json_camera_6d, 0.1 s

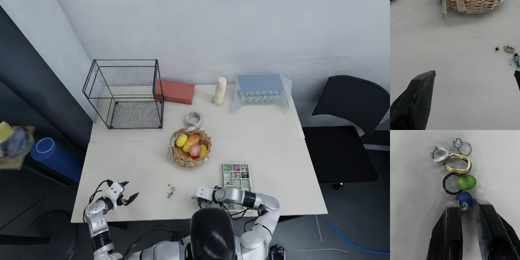R 44 329 1010, -50 32 81, 22 -85 47, 10. L -269 249 899, 58 -31 75, 74 59 -32, 63. Camera 1056, 1 -48 -88
{"right": {"position": [0.044, 0.329, 1.010], "rotation": [-0.840, -0.413, -0.351, 0.221, -0.853, 0.474], "gripper": 0.010}, "left": {"position": [-0.269, 0.249, 0.899], "rotation": [0.344, -0.744, -0.573, 0.741, 0.590, -0.321], "gripper": 0.063}}

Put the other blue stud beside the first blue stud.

{"right": {"position": [0.046, 0.322, 0.998], "rotation": [-0.842, -0.413, -0.347, 0.222, -0.852, 0.474], "gripper": 0.000}, "left": {"position": [-0.268, 0.249, 0.899], "rotation": [0.344, -0.744, -0.573, 0.741, 0.590, -0.321], "gripper": 0.064}}
